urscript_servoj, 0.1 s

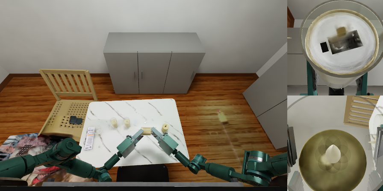R joints -92 85 47 -39 17 -56 83, 345 -66 202, 71 70 -1, -1 0 -100, 52. L joints 55 102 -136 42 55 -73 -55, 329 13 200, 71 -71 0, 0 0 100, 80. Torso joints 140. Base. Camera 60 0 984, 59 0 -81, 0 -100 1
servoj([-1.5985, 1.4899, 0.8120, -0.6785, 0.3004, -0.9841, 1.4565]) # right
rq_move(91) # right
servoj([0.9623, 1.7790, -2.3801, 0.7306, 0.9624, -1.2804, -0.9656]) # left
rq_move(0) # left
set_torso([0.140])
set_base([0.000, 0.000, 0.0000])

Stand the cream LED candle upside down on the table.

rq_move(219) # right
servoj([0.9702, 1.7795, -2.4030, 0.7049, 0.9861, -1.2585, -0.9729]) # left
set_base([0.000, 0.000, -0.0001])
